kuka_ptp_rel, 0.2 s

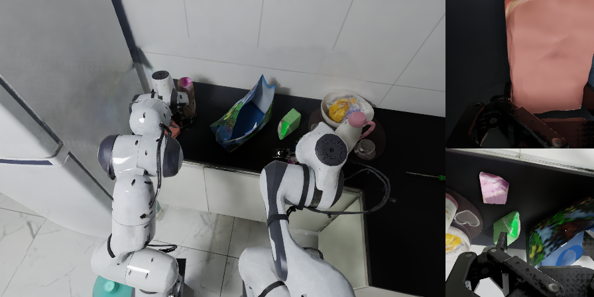R joints -4 -64 -6 -160 -1 126 -12, 349 -266 312, 49 0 -87, -3 100 -1, 88. L joints -13 34 15 -98 -12 131 38, 678 212 15, 2 -1 -100, 54 84 0, 77. Camera -121 -50 1087, 53 2 -85, 2 -100 -1

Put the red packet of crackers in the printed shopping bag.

L: PTP_REL {A1 0.04, A2 0.17, A3 0.00, A4 0.47, A5 0.11, A6 -0.71, A7 -0.07}
L: GRIP(70.1)
